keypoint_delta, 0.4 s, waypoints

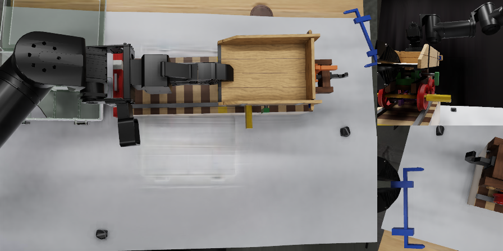R 441 590 192, -3 99 -14, -27 12 96, 9. L 117 557 127, 99 -12 1, 12 99 1, 4. Camera 699, 9 99 7, 100 -9 0

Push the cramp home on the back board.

R415401415515503525529499510 L500500500500496499501504500
